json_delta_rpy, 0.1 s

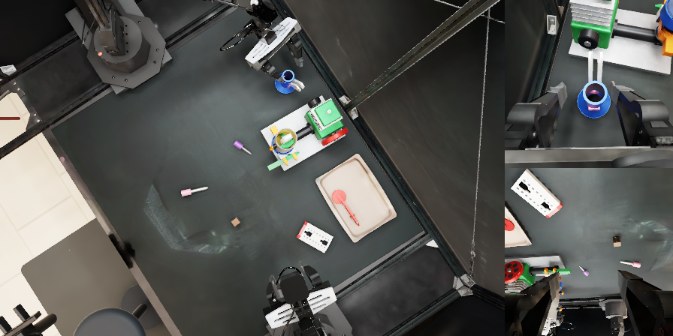R 44 -246 195, 10 56 -82, -99 17 -1, 64. L 328 155 94, 12 -65 -75, -98 -17 -1, 52. Camera 92 -31 1059, 2 3 -100, 84 -55 0

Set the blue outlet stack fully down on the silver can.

{"left": {"position": {"x": 0.3, "y": -0.8, "z": -3.1}, "grip": 0.79}}
